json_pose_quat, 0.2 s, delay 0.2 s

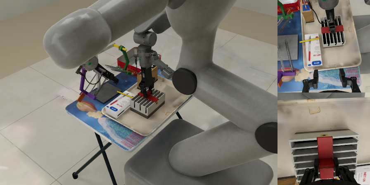R 213 17 82, -14 5 -99, -5 100 6, 30. L 244 206 243, 0 -61 -79, -100 -1 0, 43. Camera -432 811 860, 53 -60 -61, -75 -66 0
{"right": {"position": [0.213, 0.017, 0.082], "rotation": [0.070, 0.029, -0.997, -0.029], "gripper": 0.030}, "left": {"position": [0.244, 0.206, 0.243], "rotation": [0.229, 0.672, -0.665, 0.229], "gripper": 0.043}}

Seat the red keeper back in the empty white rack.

{"right": {"position": [0.213, 0.019, 0.081], "rotation": [0.071, 0.032, -0.997, -0.001], "gripper": 0.000}, "left": {"position": [0.244, 0.206, 0.242], "gripper": 0.044}}
